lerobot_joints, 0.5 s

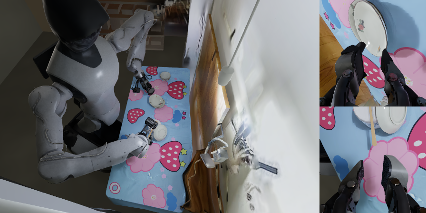R joints 0 -48 -11 -96 -4 -33 47, 359 -42 181, -17 57 -81, 97 -2 -23, 28. L joints 47 3 32 -132 124 23 -40, 155 325 83, 62 -12 -77, -76 14 -64, 22. Camera 639 -389 1117, -28 50 -82, 87 50 1
{"right_j1.pos": -0.4, "right_j2.pos": -47.8, "right_j3.pos": -11.2, "right_j4.pos": -96.5, "right_j5.pos": -4.0, "right_j6.pos": -33.0, "right_j7.pos": 47.1, "right_grip.pos": 23, "left_j1.pos": 47.0, "left_j2.pos": 2.7, "left_j3.pos": 32.3, "left_j4.pos": -131.7, "left_j5.pos": 123.8, "left_j6.pos": 22.6, "left_j7.pos": -40.4, "left_grip.pos": 18}

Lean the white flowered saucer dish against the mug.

{"right_j1.pos": -0.4, "right_j2.pos": -47.8, "right_j3.pos": -11.2, "right_j4.pos": -96.5, "right_j5.pos": -4.0, "right_j6.pos": -33.0, "right_j7.pos": 47.1, "right_grip.pos": 24, "left_j1.pos": 48.8, "left_j2.pos": 3.4, "left_j3.pos": 34.0, "left_j4.pos": -131.4, "left_j5.pos": 126.1, "left_j6.pos": 24.7, "left_j7.pos": -41.0, "left_grip.pos": 23}
